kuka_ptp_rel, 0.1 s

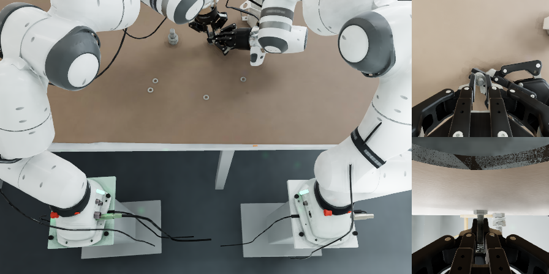R joints -1 25 25 -123 113 141 28, 557 -33 25, 33 85 -41, -93 36 -1, 10. L joints -30 24 -12 -102 4 139 -44, 555 -31 62, 14 -17 -98, 6 -98 18, 18. Camera -219 6 985, 37 -2 -93, 0 -100 2

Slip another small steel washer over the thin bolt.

R: GRIP(0.0)
L: PTP_REL {A1 0.01, A2 0.04, A3 -0.02, A4 0.05, A5 0.02, A6 -0.03, A7 -0.01}
L: GRIP(0.5)
